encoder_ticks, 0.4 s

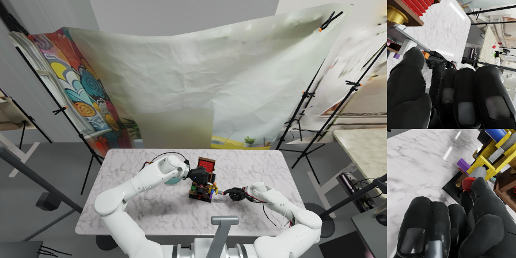R joints -29 -28 -6 -85 86 29 22, 423 -167 130, 35 93 8, 0 -8 100, 10, tips 26 -144 203, 33 -146 185, 12 -122 113, 25 -126 115, 25 -115 98. L joints -7 -41 3 -105 93 -36 39, 426 4 374, 50 -13 -86, -26 -97 0, 28, tips -14 149 190, -4 175 195, -9 130 109, -4 127 98, 8 126 85. Camera -88 66 1320, 69 -1 -73, -1 -100 1
1714,1728,1985,1086,3028,2376,2300,10,26,-144,203,33,-146,185,12,-122,113,25,-126,115,25,-115,98,1966,1584,2085,848,3102,1639,2492,28,-14,149,190,-4,175,195,-9,130,109,-4,127,98,8,126,85

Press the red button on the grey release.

1714,1723,1986,1086,3029,2376,2300,9,26,-143,203,33,-146,185,12,-122,113,25,-126,115,25,-115,98,1966,1584,2085,848,3102,1638,2492,31,-14,150,190,-3,175,195,-9,130,109,-4,127,98,8,126,85
